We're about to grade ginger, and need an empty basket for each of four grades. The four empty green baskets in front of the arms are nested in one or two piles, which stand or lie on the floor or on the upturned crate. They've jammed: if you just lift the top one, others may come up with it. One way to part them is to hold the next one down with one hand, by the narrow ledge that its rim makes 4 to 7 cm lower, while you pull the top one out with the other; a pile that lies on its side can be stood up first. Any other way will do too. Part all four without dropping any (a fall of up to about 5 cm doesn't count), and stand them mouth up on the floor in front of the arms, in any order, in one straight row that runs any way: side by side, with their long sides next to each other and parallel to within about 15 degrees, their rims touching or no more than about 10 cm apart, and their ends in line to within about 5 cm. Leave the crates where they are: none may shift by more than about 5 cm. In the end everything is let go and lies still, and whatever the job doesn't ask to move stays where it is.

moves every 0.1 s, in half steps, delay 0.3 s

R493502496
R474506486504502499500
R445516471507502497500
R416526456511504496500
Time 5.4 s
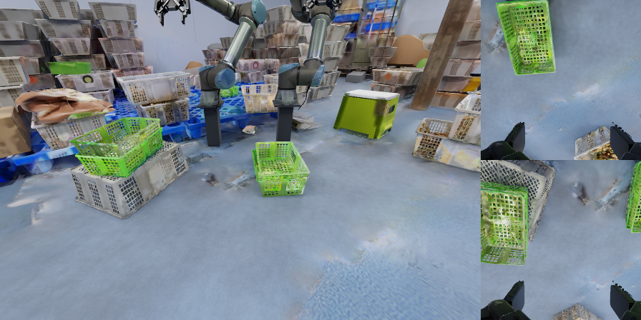C529 R425476504497588452600500493088 L578477493498589454600498492088

R390542444513504495500
R368558433518504494500
R348580429520504492500
R336600428523504491500
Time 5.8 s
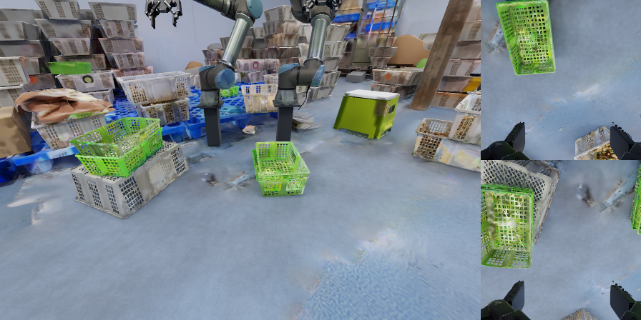C529 R412480497498591458600498491088 L578477493498589454600498492088

R329624431523506491500
R328646436523506491500
R332668444523504491500
R340682454523504489500
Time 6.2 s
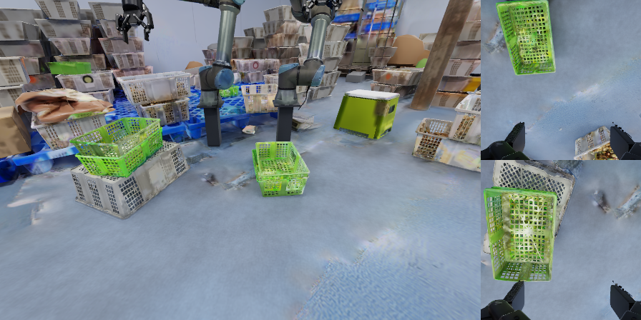C529 R383498483502596470599494488088 L578477493498589454600498492088

R354692465521502488500
R371692479521502490500
R392686488518502492500
R415670497516502491500
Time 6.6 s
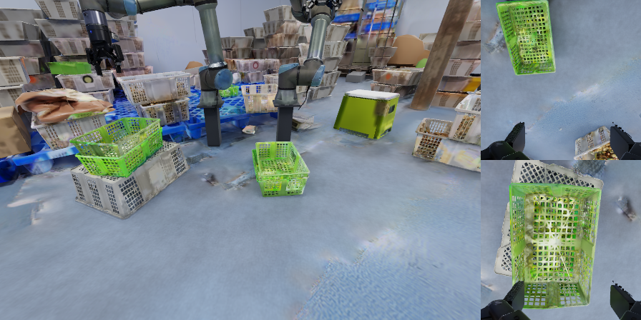C529 R353530474508598484598490484088 L578477493498589454600498492088

R434646501512502492500
R454612504510500494500
R472570504507500497500
R487532503
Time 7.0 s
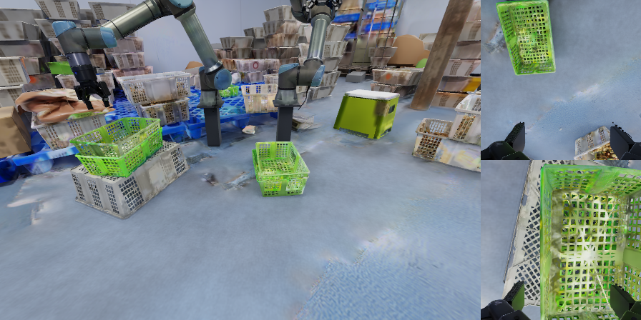C529 R336562473513599495597486482088 L578477493498589454600498492088

R496508501
hold
hold
hold
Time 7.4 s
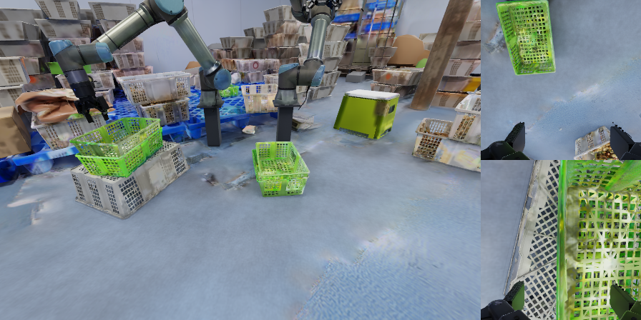C529 R333570473514599498597485482088 L578477493498589454600498492088

R496514499500500500461
R495526497500502500461
R495524497500502500461
R498524500500500498477
R498528500498500498493
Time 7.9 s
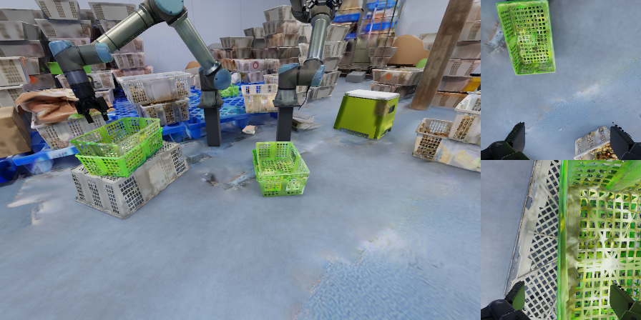C529 R332572473514599497597486482071 L578477493498589454600498492088

R498522500
R500522498
R504524501
R504522499
